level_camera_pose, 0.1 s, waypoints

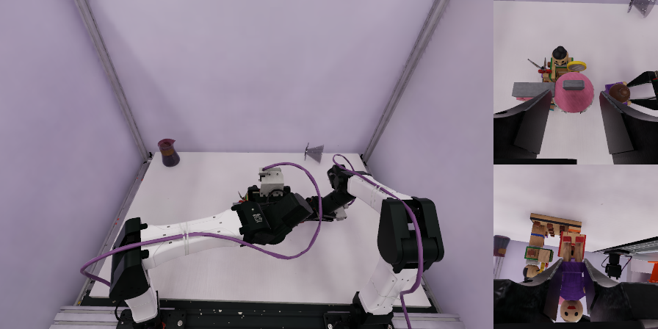R 195 717 439, -52 85 2, 15 12 -98, 27. L 60 576 407, 2 35 94, 100 -3 -1, 65. Camera 825, 0 71 70, 100 1 0
R549679360448585502515512402027 L515644352502535594600497499065

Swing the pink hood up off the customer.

R547678359440580497508502400000 L514646352500534594600501500066
